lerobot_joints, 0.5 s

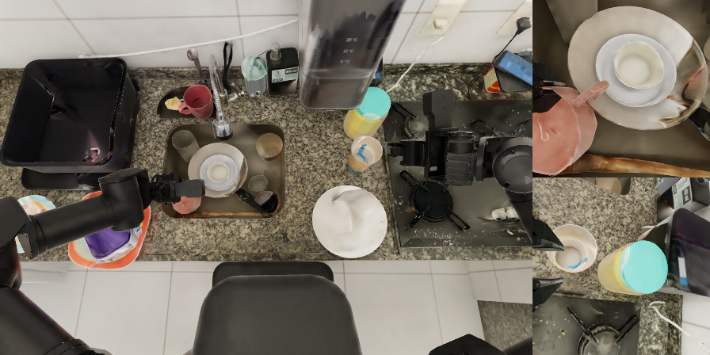R joints -35 -65 28 -105 -117 64 -44, 486 -304 315, 49 19 -85, 16 -98 -13, 29. L joints 104 121 59 -101 27 30 -12, 453 292 82, 37 -16 -91, -93 -8 -36, 2. Camera 150 -1 1048, 33 3 -94, 1 -100 -2
{"right_j1.pos": -34.7, "right_j2.pos": -65.2, "right_j3.pos": 28.2, "right_j4.pos": -105.3, "right_j5.pos": -117.3, "right_j6.pos": 63.9, "right_j7.pos": -43.7, "right_grip.pos": 27, "left_j1.pos": 103.6, "left_j2.pos": 120.6, "left_j3.pos": 59.4, "left_j4.pos": -101.4, "left_j5.pos": 26.8, "left_j6.pos": 29.7, "left_j7.pos": -12.2, "left_grip.pos": 2}

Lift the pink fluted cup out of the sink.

{"right_j1.pos": -34.7, "right_j2.pos": -65.2, "right_j3.pos": 28.2, "right_j4.pos": -105.3, "right_j5.pos": -117.3, "right_j6.pos": 63.9, "right_j7.pos": -43.7, "right_grip.pos": 28, "left_j1.pos": 96.2, "left_j2.pos": 116.6, "left_j3.pos": 57.9, "left_j4.pos": -110.0, "left_j5.pos": 22.0, "left_j6.pos": 33.5, "left_j7.pos": -19.6, "left_grip.pos": 0}
